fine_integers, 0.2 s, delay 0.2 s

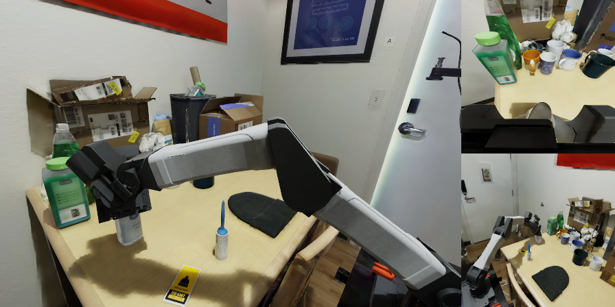R 580 244 105, 81 -31 -50, -34 -94 4, 53. Camera 107 409 425, 61 -72 -33, -75 -66 5
58016,24431,10546,25222,-4074,14521,5322

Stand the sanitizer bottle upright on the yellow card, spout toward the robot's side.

58348,24656,10709,25247,-4199,14775,1286
